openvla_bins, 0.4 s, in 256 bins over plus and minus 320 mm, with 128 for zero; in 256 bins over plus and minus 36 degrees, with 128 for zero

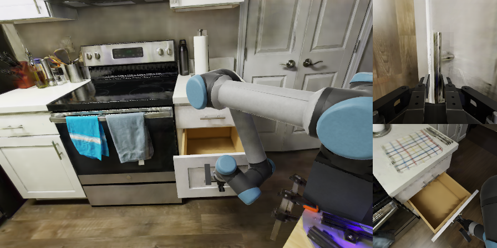R 170 296 956, 6 49 87, -2 -87 50, 19. Camera 355, -6 -89 -46

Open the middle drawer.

128 126 122 127 128 128 57
